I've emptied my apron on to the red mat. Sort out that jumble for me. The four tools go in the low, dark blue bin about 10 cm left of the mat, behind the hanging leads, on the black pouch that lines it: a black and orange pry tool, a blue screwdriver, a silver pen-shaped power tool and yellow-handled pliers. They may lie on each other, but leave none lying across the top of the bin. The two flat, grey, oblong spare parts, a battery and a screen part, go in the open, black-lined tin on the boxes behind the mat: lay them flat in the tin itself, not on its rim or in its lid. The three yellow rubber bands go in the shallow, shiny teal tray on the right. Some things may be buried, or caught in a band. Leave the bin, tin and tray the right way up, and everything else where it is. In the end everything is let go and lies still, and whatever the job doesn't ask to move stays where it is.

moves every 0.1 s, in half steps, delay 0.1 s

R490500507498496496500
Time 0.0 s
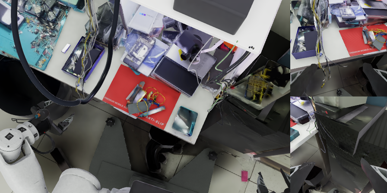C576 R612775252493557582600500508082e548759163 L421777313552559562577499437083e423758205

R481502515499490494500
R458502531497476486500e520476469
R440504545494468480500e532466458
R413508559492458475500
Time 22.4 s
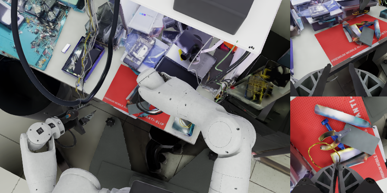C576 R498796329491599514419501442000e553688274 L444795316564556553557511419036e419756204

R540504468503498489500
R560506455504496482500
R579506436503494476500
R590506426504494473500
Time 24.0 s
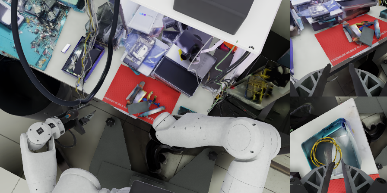C576 R535806301525594523430534437018e564681271 L444795316564556553557511419036e419756204

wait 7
R500490500
R500480500
R491458505501502502500
R485440510499504503500
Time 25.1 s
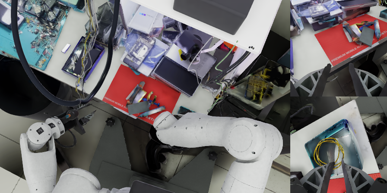C576 R535803301526594522429534438018e564679270 L444795316564556553557511419036e419756204

R468454526500526509507
R452476538499548516507
R443488550499556519510e490532514
R438492555499556519507e489542517
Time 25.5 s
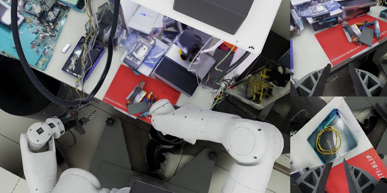C576 R529796306523596515414527457026e563677270 L444795316564556553557511419036e419756204

R434496555498556522509
R434494555498556522506
R438494555499556519509
R437494553499556519507
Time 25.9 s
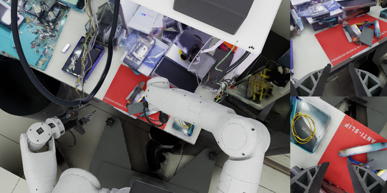C576 R516795316513599504401513498037e559685273 L444795316564556553557511419036e419756204

R446496544498548517507e483546511
R454496537498540514505e489544508
R465498523498526513500
R476498515499514507500
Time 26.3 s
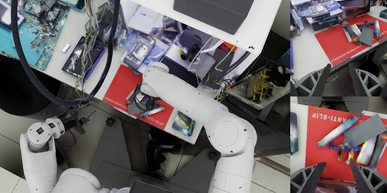C576 R507794325502600501405502531046e556693275 L444795316564556553557511419036e419756204

R489498506499508503500
R493498499
R495498498
R495500498
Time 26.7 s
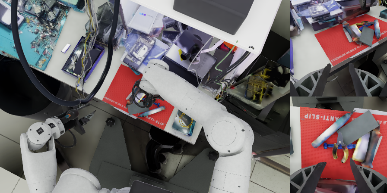C576 R505794326500600500407500536046e555694275 L444795316564556553557511419036e419756204

R495500498
R496498500
R497498499
hold
hold
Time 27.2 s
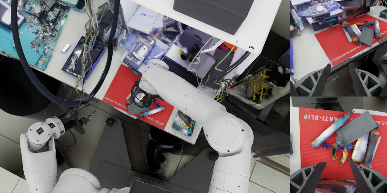C576 R505794326500600500407500536046e554694275 L444795316564556553557511419036e419756204

R500510500
R498518501
R498538501
R498554501
R499552498
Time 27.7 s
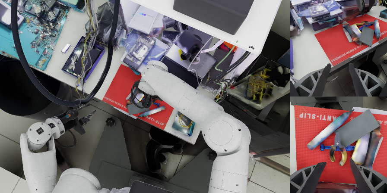C576 R504799327500600500407500536046e553697275 L444795316564556553557511419036e419756204

R499544498
R501534502e499534498
R502528499e502532499
R499520498
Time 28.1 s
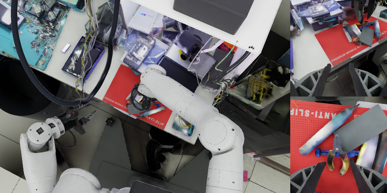C576 R504807327501600500406500535046e551704275 L444795316564556553557511419036e419756204

R503514501
R501506502500500500460
R500504500500498500460
R500502500500498500462
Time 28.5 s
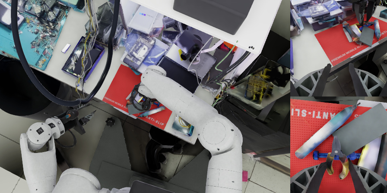C576 R503809326500600500406500535039e551706275 L444795316564556553557511419036e419756204

R503502501500500500462
R503502501500500500462
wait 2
R502490499
R502478499
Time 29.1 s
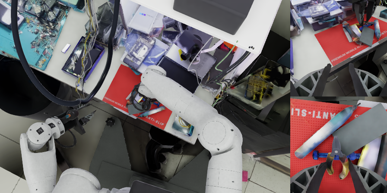C576 R503809326500600500406500535039e551705275 L444795316564556553557511419036e419756204

R499462498502492499490
R494456497503486501490
R491468496503464505490
R494484497504444507490e523494497
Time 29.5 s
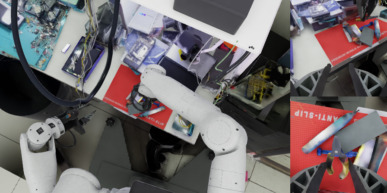C576 R503803326499600501403499525039e554701275 L444795316564556553557511419036e419756204

R497490495505440504490e525502496
R490492489504438507490
R487492489504436507490
R491490491504438507490
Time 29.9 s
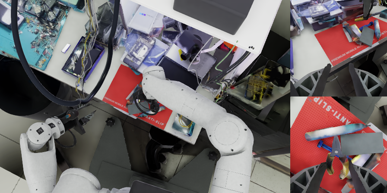C576 R502801325494600503402495479039e558701275 L444795316564556553557511419036e419756204

R489490492504438507490
R490492489504438507490
R488492486504438507490
R487492489504438507490e494470501
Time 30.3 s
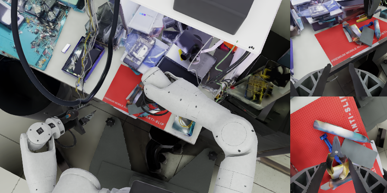C576 R501800324489599503424493435039e561701274 L444795316564556553557511419036e419756204

R493492490503438505490e479450504
R498492492505436504490
R503492496506436503490 L511500499
R500494496506436503490 L521498498
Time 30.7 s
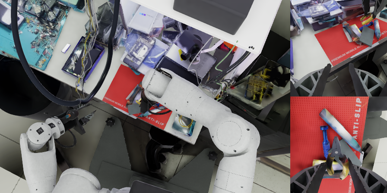C576 R498799321482598498464492407039e558694274 L444794316564556553557511419036e419756204

R497494495506436503490 L545496495496502500505
R497492495506438503490 L564496494493504499505
R498492496506438503490 L591492493493504499509
R496492497506438503490 L607490494493504499507
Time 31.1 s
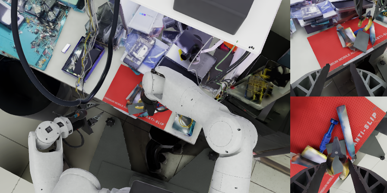C576 R497798319481598493512495401038e554689275 L454794315564558550557508418041e421757204

R496494497505448504490 L618486493494506497509
R496494497505456504490 L616486494492506497507
R497496499504470503490 L599486496495506498508
R497496499501482502490 L584486497496504497505
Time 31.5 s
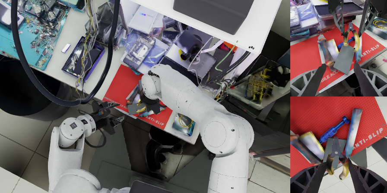C576 R496797318481598489548500412038e551688275 L476793313566561544554502416053e424759206

R498498501500492500490 L555490498
L537492501499502498500
Re507508501 L516496501
Re509508500 L507496501
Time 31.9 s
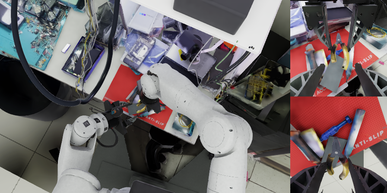C576 R496797318482598488553500415038e550688275 L487791313567562542553500415056e426762208

R496496500
hold
hold
hold
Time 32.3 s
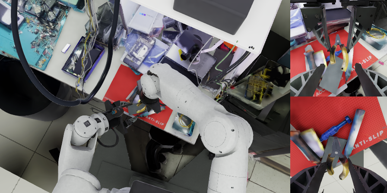C576 R496797318481598488552500415038e551689275 L487791313567562542553500415056e427762209

hold
hold
hold
L507506505
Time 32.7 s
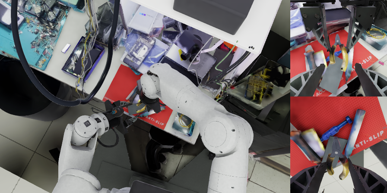C576 R496796318481598488552500415038e551689275 L487791313567562542553500415056e427762209

L514512509
L523522513
L530528518
L526522516
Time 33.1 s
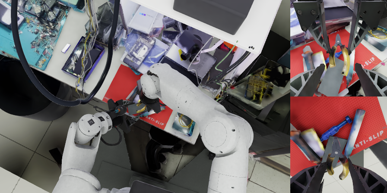C576 R496796318481598488552500415038e551689275 L490795315566562542553500415056e428763211

L520514512
L510508506500502500460
L504502503500502500460
L500500500500502500460
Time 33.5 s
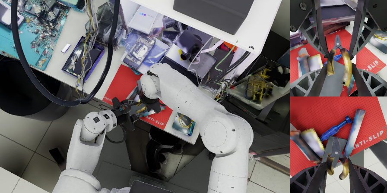C576 R496796318481598488552500415038e551689275 L494797317567562541553500415041e430765213

L498500501500500500462
L498500501500500500462
L498500501500500500462
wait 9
R500500500500500500509
hold
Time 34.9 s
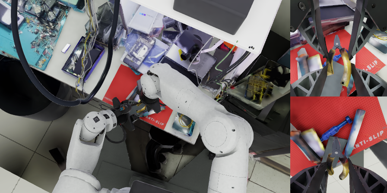C576 R496796318481598488552500415038e551689275 L494797317567562541552499415039e430765214

hold
hold
hold
R500500500500500500514 L489500501
R500500500500500500513 L479500502503496501490
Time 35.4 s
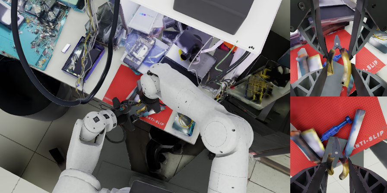C576 R496796318481597488552500415042e551689275 L493797317567562541552500415039e430764213

R506486503502500499507 L454500502503492501490
R509472504 L432500499503490501490
R519464501498514496500 L398502503504484503490
R524464499498526496500 L382504503505482502490
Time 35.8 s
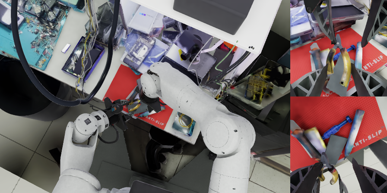C576 R496793318481598489551501414053e552687274 L484796318566559546556502417039e428763210

R534478496496544493500 L368506506505480504490
R521488496497560495500 L380502499504482503490
R515492494497562495500 L385500499502484499490
R519494493496562493500 L386500498498484496490
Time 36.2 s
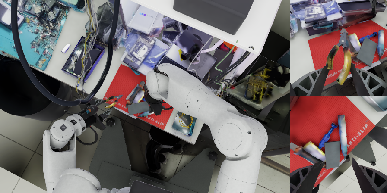C576 R501789317482598492522496403053e558683273 L461795320558558557566507425039e426759204

R519496493498562492500 L386498505491484496490
R519496493499562494500e545516490 L387494509487486493490
R517496489497562495500e545522490 L386490514487486493490
R517496489497562495500 L387490516487486493490
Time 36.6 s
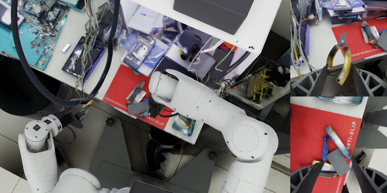C576 R506788316486599498474494404053e565684271 L436794321554559560574501433039e421758205

R518496491497560495500 L393490533486486491490
R520498490495562496500 L402492549486486490490
R523496492498562492500e495464494 L438494580486494487490
R525496492498564492500e479444495 L469500604485502485490
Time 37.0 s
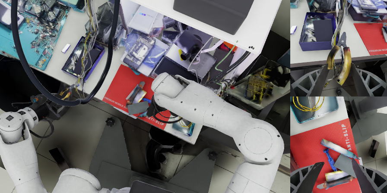C576 R510788313490599500432493427053e572688269 L413793328551562560581489443039e411756216

R536496495498566488500 L497502616485504485490
R537498497498564488500 L512504618486502487490
R531498495498562488500 L530508606477506508490e474458624
R530496493496562488500 L541512596468508526490e481444623
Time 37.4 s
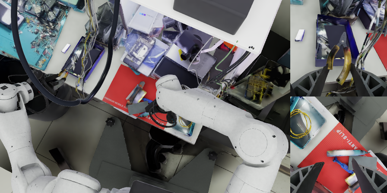C576 R515788311496600501403496474053e569678268 L410796352556565551580474446039e403751245

R528496492492560502500 L546510580469510532490
R528496492490558514500e557520484 L548512570471508531490
R530498493487560518494e571532476 L540514551482506518490
R520500490484558522494 L533514537495504507490
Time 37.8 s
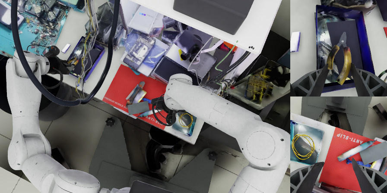C576 R519787309493600497401493514053e573677266 L417801365543584532583478448039e402742266

R520498490486558521495 L522524516
R525498492486560521500 L520526508
R524498490487558523500e570532457 L512516501499500498514
R526500489486558521500e569538451 L510508497499500498509
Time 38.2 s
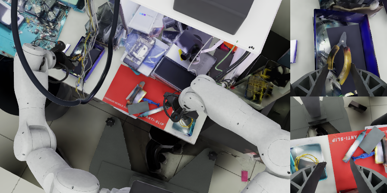C576 R523786307474596494420482557046e585682260 L420804371540586531583481447039e406741273

R519498485485558524494 L507504496497502499506
R519498488485558524494 L508508494
R521498489484558522494 L504504495
R521496489486558521500 L504504495
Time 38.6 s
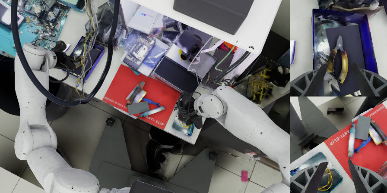C576 R528786305456590500456479587040e598689250 L421804371540586530583480447047e407741273

R520496487487558523500e552542428 L504504495
R520498487485558524500e548548423 L503504496
R518498486485558524495 L501502497
R519496488487558523495
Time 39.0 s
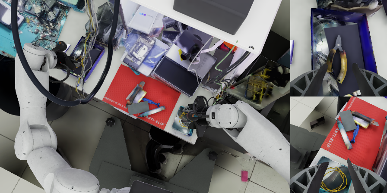C576 R533786304444581516508486599036e609697234 L422804371541586530582479447047e407742273

R517496489488550520500
R514498488489540517500
R507498492493528513500
R506498495495518507500e506518472
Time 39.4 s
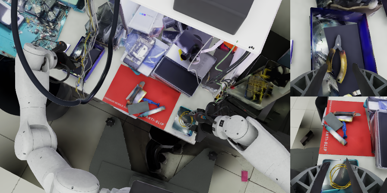C576 R536785302441575530542498591033e613701222 L422805371541587529582479447047e407742273

R501498497497506504500
hold
hold
hold
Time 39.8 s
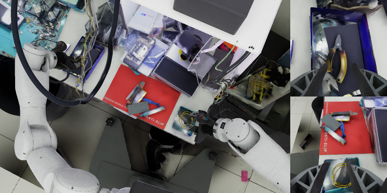C576 R536785301441574531547500588033e614703220 L421805371541587529582479447047e407741273

hold
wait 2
L499492498500500500508
L495482496500500500508
L482466482505500497500
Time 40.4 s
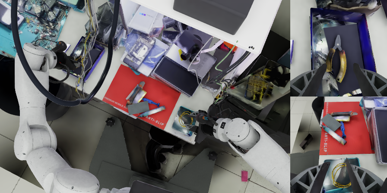C576 R537785302441574531547500588033e614703220 L421803370541587529582479447052e406742272

L470456468511500494500
L457468435529504487500
L456478408548508480500
L461508374537504485500
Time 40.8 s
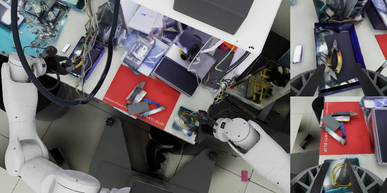C576 R537785302441574531547500588033e614703220 L417792364549575544578484440055e400744257

L477514365528500492500
L502512370521498501500
L519514373512496505500
L557512393508504503500
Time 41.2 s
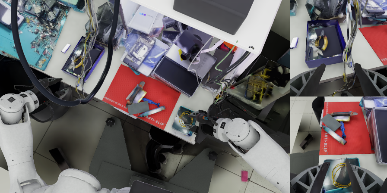C576 R537785302441574531547500588033e614703220 L415792339553562558577494436055e403752227

L583512416505512502500
L605508445504520500494
L615508465502522499494
L619506477502522499493
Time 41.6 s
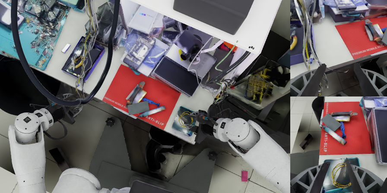C576 R537785302441574531547500588033e614703220 L433794325558560555570498428051e410754211

L620504478503522496500
L620504478503522496494
L620502480503522496500
L621500482503522496495
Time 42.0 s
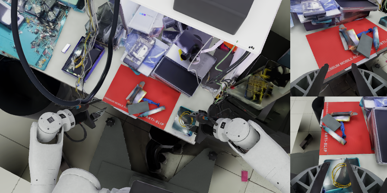C576 R537785302441574531547500588033e614703220 L457796320567559545557498418043e413755211

L621500482504522498500
L621500482504524498494
L620498483503524496500
L602496488504520498500e527524531
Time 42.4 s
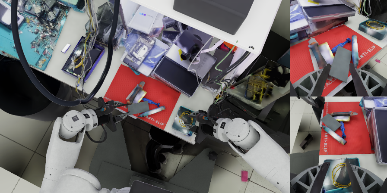C576 R537785302441574531547500588033e614703220 L482797315574557534543499410036e415759215

L587498489504516498500e529522525
L563496494503510496500
L538498498
L516498501
